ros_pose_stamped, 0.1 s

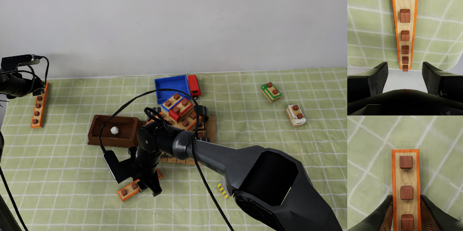R 232 131 22, -18 29 -94, 84 54 1, 31. L 533 510 67, 49 7 -87, -14 99 0, 54. Camera 13 -3 711, 54 5 -84, 1 -100 -5
right_pose: {position: {x: 0.2319, y: 0.1306, z: 0.0218}, orientation: {x: -0.469, y: -0.866, z: -0.084, w: 0.150}}
right_gripper: {position: 0.0308}
left_pose: {position: {x: 0.5326, y: 0.5096, z: 0.0666}, orientation: {x: -0.066, y: 0.965, z: 0.018, w: 0.254}}
left_gripper: {position: 0.0540}

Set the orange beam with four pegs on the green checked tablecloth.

right_pose: {position: {x: 0.2287, y: 0.1311, z: 0.0171}, orientation: {x: -0.471, y: -0.865, z: -0.083, w: 0.152}}
right_gripper: {position: 0.0172}
left_pose: {position: {x: 0.5324, y: 0.5098, z: 0.0664}, orientation: {x: -0.067, y: 0.965, z: 0.017, w: 0.254}}
left_gripper: {position: 0.0546}
